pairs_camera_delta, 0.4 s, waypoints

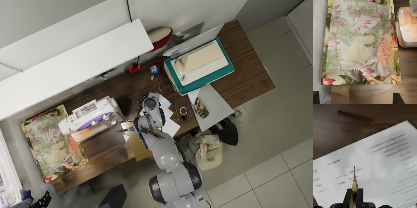R -29 37 1422, 2 10 99, 86 -50 4, 9. L -606 477 1058, -18 -31 94, 91 -40 4, 88. Camera 1489, 0 -11 -99

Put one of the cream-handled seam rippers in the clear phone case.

R: position x=+177 y=+13 z=+0 rotation rx=-0.8 ry=+0.6 rz=+14.0 grip=-9
